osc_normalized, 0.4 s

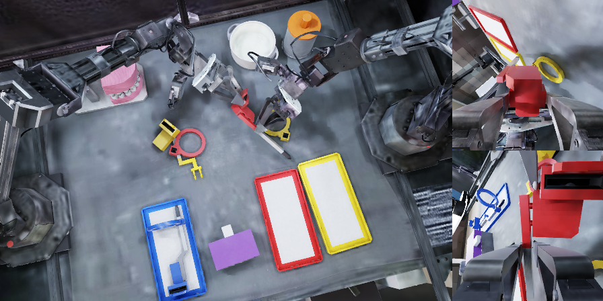R 78 -108 79, -35 80 -49, 63 -19 -75, 9. L 153 -84 94, -69 -57 -45, 66 -25 -71, 43. Camera -159 20 887, 24 -5 -97, -23 -97 -1

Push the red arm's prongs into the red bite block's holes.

[-0.021, 0.013, 0.027, 0.000, 0.000, 0.000, 1.00, -0.004, -0.005, 0.006, -0.002, 0.012, -0.003, 1.00]
